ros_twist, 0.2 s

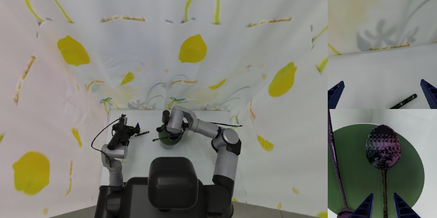R 352 -43 227, 1 0 -100, -98 -20 -1, 28. L 441 218 229, 81 -13 -58, -15 -99 2, 103. Camera 54 6 1299, 41 -1 -91, -1 -100 1

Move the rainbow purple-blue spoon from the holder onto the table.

right_twist: {linear: {x: -0.008, y: 0.006, z: -0.029}, angular: {x: 0.01, y: 0.02, z: 0.01}}
right_gripper: {position: 0.027}
left_twist: {linear: {x: 0.000, y: 0.000, z: 0.000}, angular: {x: 0.00, y: 0.00, z: 0.00}}
left_gripper: {position: 0.103}
